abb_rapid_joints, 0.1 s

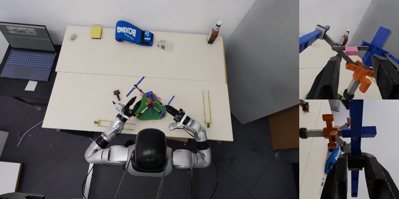R joints -7 -46 -10 -31 -19 -34 31, 253 -72 219, 53 85 -1, 2 0 100, 18. L joints -1 52 -14 -42 -74 -3 4, 285 86 216, 80 -57 19, -58 -68 44, 38. Camera -13 14 1079, 33 1 -94, 6 -100 1
T_ROB_R: MoveAbsJ [-6.8,-45.9,-9.7,-31.5,-19.2,-34.2,31.5], vmax, fine, tool0;
T_ROB_R: g_MoveTo 18.3;
T_ROB_L: MoveAbsJ [-0.9,52.3,-13.7,-42.4,-73.8,-3.0,4.2], vmax, fine, tool0;
T_ROB_L: g_MoveTo 37.9;

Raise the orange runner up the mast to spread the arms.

T_ROB_R: g_MoveTo 0.0;
T_ROB_L: MoveAbsJ [0.3,53.0,-14.1,-42.5,-73.0,-2.6,5.1], vmax, fine, tool0;
T_ROB_L: g_MoveTo 38.4;
